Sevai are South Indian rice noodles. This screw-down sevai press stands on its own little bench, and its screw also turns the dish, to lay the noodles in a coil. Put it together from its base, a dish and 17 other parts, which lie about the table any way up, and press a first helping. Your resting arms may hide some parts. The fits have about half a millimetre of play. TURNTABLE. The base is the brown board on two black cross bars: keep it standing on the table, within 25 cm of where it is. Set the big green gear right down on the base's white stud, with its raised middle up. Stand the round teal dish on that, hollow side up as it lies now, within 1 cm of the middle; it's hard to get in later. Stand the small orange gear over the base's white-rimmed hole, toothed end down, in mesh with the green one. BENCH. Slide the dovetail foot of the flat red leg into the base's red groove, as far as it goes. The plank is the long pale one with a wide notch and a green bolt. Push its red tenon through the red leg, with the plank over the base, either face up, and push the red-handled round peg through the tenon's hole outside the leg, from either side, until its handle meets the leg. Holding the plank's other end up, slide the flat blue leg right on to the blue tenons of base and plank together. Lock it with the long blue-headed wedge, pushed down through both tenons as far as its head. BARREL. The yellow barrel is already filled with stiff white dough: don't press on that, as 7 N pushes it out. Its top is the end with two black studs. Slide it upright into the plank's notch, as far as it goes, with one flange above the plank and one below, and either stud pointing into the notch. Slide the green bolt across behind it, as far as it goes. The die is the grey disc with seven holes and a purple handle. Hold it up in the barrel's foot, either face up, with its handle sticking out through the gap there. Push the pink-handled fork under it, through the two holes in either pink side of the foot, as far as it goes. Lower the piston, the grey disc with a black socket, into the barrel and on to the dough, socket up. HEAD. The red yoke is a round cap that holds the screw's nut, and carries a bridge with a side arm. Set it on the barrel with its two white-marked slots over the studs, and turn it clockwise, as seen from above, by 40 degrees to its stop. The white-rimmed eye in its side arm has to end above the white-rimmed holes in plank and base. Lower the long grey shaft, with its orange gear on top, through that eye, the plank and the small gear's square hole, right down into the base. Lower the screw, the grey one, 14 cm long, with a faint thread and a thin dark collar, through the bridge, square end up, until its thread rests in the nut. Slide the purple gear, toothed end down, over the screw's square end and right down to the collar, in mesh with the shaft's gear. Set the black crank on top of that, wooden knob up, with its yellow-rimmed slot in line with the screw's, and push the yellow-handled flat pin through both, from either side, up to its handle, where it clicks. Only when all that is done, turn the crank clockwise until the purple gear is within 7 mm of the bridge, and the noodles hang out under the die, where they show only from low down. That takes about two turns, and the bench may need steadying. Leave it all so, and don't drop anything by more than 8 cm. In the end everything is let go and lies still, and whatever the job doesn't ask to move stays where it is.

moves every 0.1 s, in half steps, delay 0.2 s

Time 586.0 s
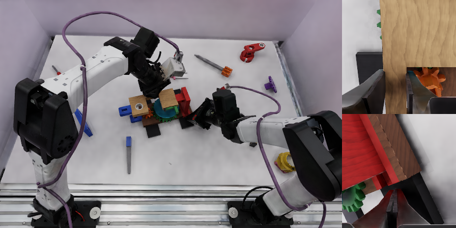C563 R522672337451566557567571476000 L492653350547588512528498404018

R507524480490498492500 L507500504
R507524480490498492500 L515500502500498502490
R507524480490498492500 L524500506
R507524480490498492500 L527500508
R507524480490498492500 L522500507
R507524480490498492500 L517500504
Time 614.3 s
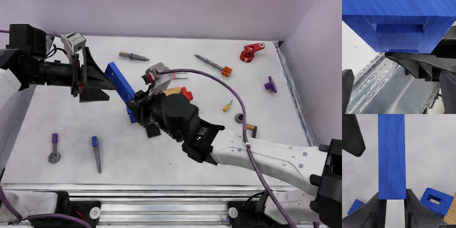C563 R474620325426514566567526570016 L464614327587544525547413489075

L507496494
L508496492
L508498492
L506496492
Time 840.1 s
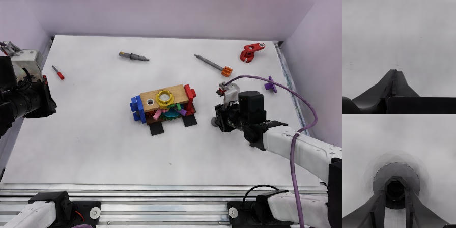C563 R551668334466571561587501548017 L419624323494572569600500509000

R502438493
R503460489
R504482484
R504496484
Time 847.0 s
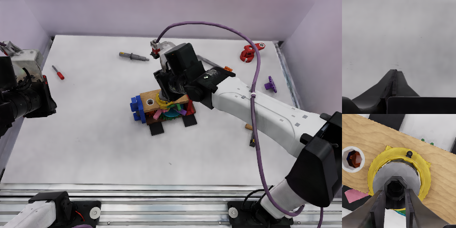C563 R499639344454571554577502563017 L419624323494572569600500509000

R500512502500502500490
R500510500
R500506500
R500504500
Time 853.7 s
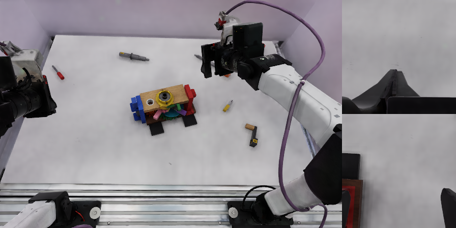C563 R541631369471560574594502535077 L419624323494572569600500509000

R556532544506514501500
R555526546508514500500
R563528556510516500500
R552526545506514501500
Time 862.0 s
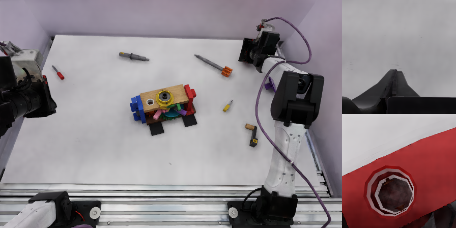C563 R598672422509553585599501489062 L419624323494572569600500509000

R501414504508500498490
R499416506512500497490
R500416510514500499490
R500416510514500499490
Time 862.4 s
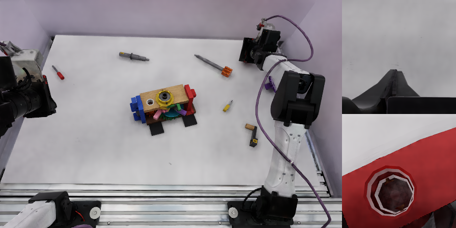C563 R598672421509556582599501489062 L419624323494572569600500509000

R502416510514500499490
R500416510514502499490
R501418512516502498490
R501428512514500499490
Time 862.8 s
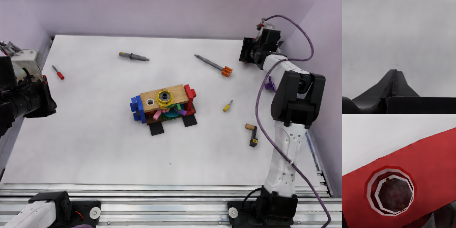C563 R598671421509557582599501489062 L419624323494572569600500509000

R502452510510500500490
R501484506
R500512502
R500524498
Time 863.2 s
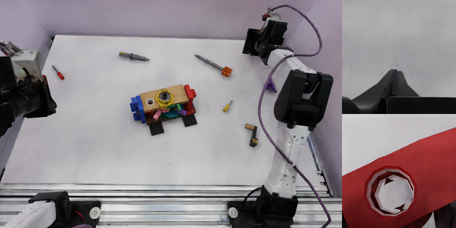C563 R598659422509550586599500489062 L419624323494572569600500509000

R500524498
R500524498
R500524498
R500522498
R500522498
R500522498
R500522498
R486516485495490497490
R472512470491478496490
R458502447488468493490
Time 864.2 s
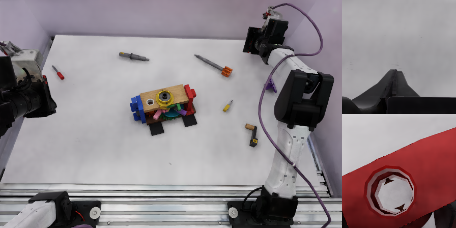C563 R598658423509550586599500489062 L419624323494572569600500509000

R448472430488460493490
R455438443496464493490
R452402446502462493490
R447398443504460493490
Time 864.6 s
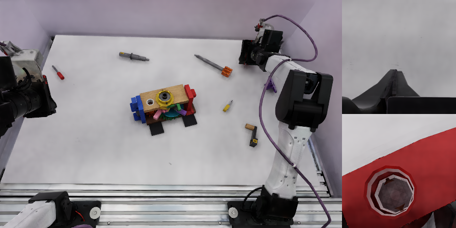C563 R594669414501559581600499500062 L419624323494572569600500509000

R446422433499460494490
R439442420494458493490
R434456415490456494490
R433466413490458494490
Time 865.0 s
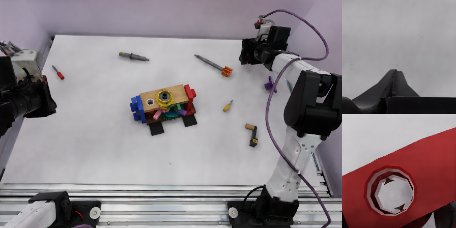C563 R589659407490558581599495515062 L419624323494572569600500509000

R431462412491456496490
R430458410493454496490
R436458415493456498490
R434460409493456498490
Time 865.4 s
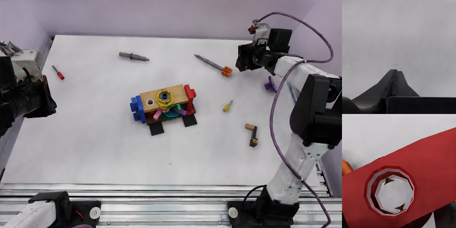C563 R582657397479562576595494532062 L419624323494572569600500509000

R431464406494454499490
R433472405492456500490
R430474402492454500490
R430474400492452500490
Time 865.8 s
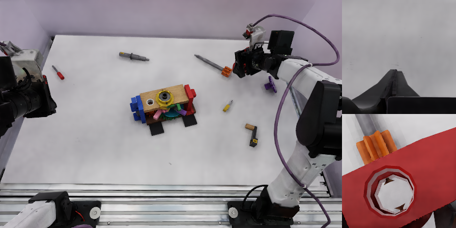C563 R575654387467564570587492548062 L419624323494572569600500509000

R435478403492456502490
R431478397490454502490
R431480396491454504490
R434484399491456504490
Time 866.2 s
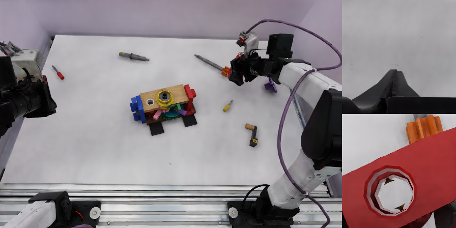C563 R568652376457566562577492563062 L419624323494572569600500509000

R430486394491454506490
R430488390491454506490
R434490393491456506490
R431490389492454508490
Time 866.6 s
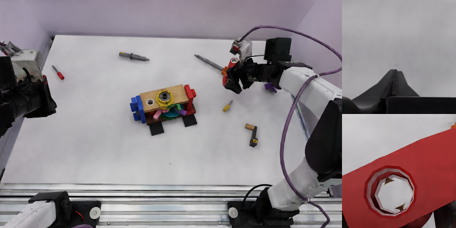C563 R561650366447567553565492575062 L419624323494572569600500509000

R431490387492454510490
R434492393492456510490
R433494387490456511490
R431494387491454513490
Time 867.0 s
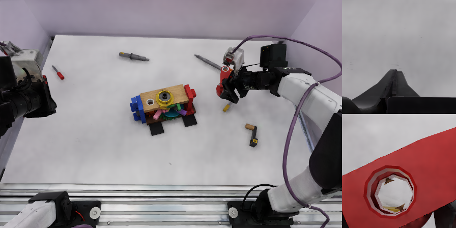C563 R553650355439567542551492586062 L419624323494572569600500509000

R435496388491456513490
R432498385489456515490
R434500382489456515490
R437500386489460515490
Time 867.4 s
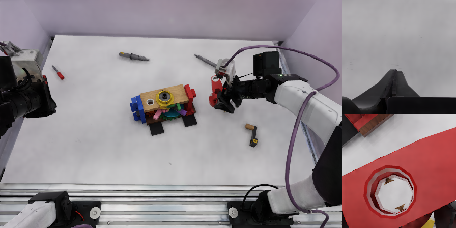C563 R545651344431566531535492593062 L419624323494572569600500509000

R434500384490458517490
R434500384490458517490
R438500392490462517490
R437502388490462519490
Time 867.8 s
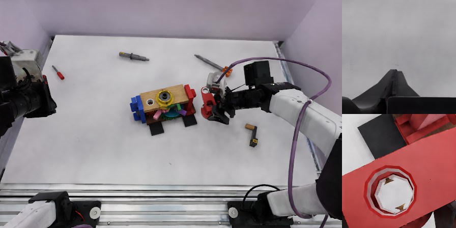C563 R537652333425564519518492598062 L419624323494572569600500509000

R437504388491462521490
R439502394491462521490
R436502398493462522490
R434502401496462524490
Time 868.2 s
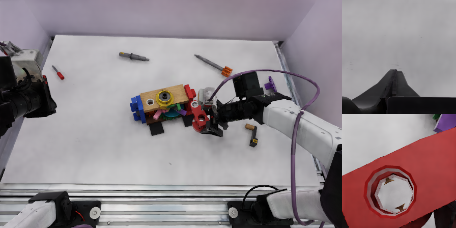C563 R529655321421561506502494600062 L419624323494572569600500509000

R439504402498464523490
R446512406495466522490
R457516418494472518490
R466520428492476516490
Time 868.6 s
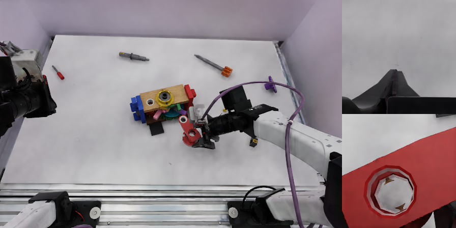C563 R521659309418556493486493599062 L419624323494572569600500509000

R474520434491478513490
R483520447486484510490
R492522452483488506490
R500524457481492505490
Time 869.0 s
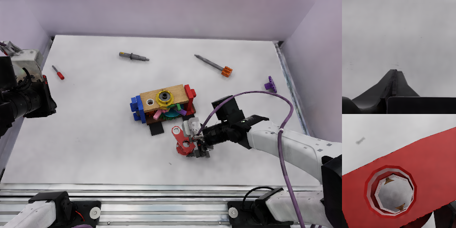C563 R516662302416553486478490597062 L419624323494572569600500509000

R502524456480492503490
R502520456480492503490
R502518456480492503490
R503518454478492503490
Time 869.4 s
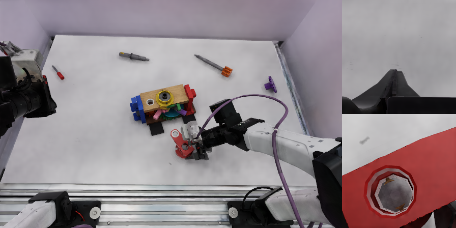C563 R516666301416553485477491597062 L419624323494572569600500509000

R503518454478492503490
R502512456480492503490
R502506458481492505490
R501502461483492504490
